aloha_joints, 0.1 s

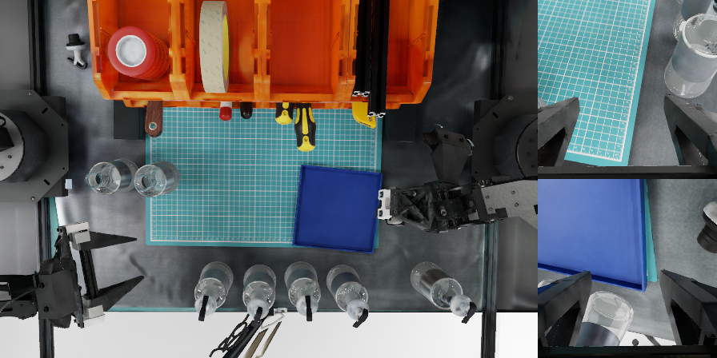R joints 21 -16 60 10 22 111, -113 -218 76, -21 37 -91, -17 -93 -34, 46. L joints -68 -13 53 70 60 -123, -178 218 157, 13 -82 -55, -98 -17 2, 56. Camera -1 4 866, -7 0 -100, 1 -100 0
[-1.191, -0.221, 0.928, 1.219, 1.049, -2.151, 0.99, 0.373, -0.284, 1.054, 0.168, 0.378, 1.940, 0.82]

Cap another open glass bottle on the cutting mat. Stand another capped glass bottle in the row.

[-1.315, -0.227, 0.934, 1.059, 1.267, -2.250, 0.99, 0.384, -0.307, 1.019, 0.120, 0.536, 2.146, 0.83]
